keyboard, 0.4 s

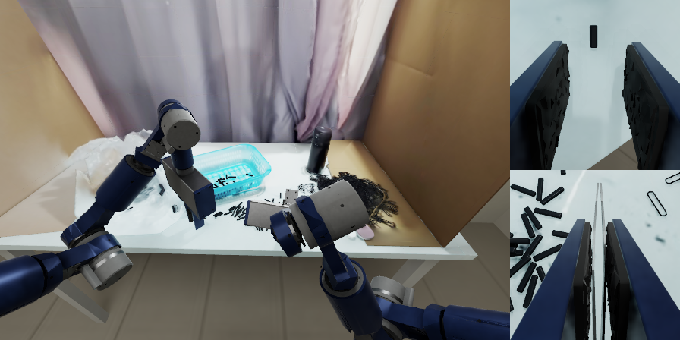R 85 436 358, 16 71 69, 97 -1 -22, 6. L -160 484 370, -3 100 -2, 67 0 -74, 23. Base. Head 0 40. Camera 522, 0 64 77, 100 0 0

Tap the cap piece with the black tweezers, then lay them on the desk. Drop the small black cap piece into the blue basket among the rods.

R> x6 L> f7 s1
